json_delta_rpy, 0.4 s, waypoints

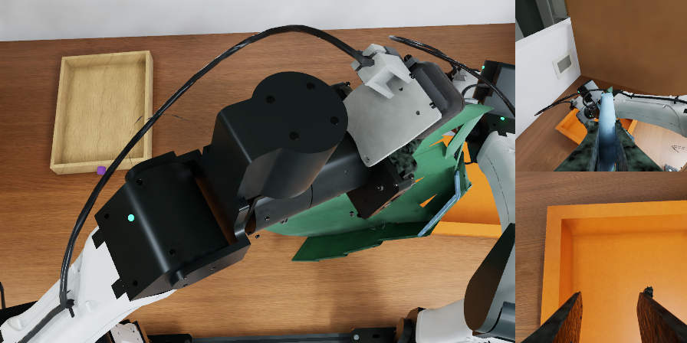R 422 -352 165, 62 -8 -78, -14 -99 -1, 34. L 195 -138 552, 42 -87 -25, -90 -43 -1, 12. Camera 15 10 903, 37 1 -93, -3 -100 -2

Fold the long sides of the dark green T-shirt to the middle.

{"right": {"position": {"x": 0.1, "y": 0.0, "z": 0.0}, "grip": 0.35}, "left": {"position": {"x": -8.7, "y": 17.5, "z": 32.9}, "rotation": {"roll": -5.2, "pitch": -1.9, "yaw": 0.6}, "grip": 0.00}}
